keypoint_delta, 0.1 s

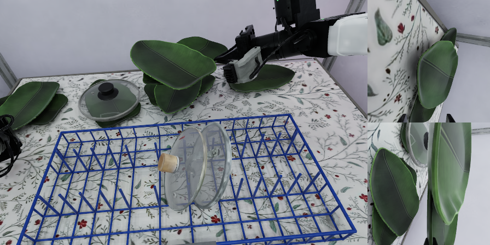R 77 304 498, -85 41 34, -34 -91 24, 2. L -470 421 380, -44 50 74, -28 -87 41, 37. Camera 486, -3 73 69, 100 3 0

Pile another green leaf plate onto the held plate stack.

R500500500498496501501504499 L500510495501514493499504492
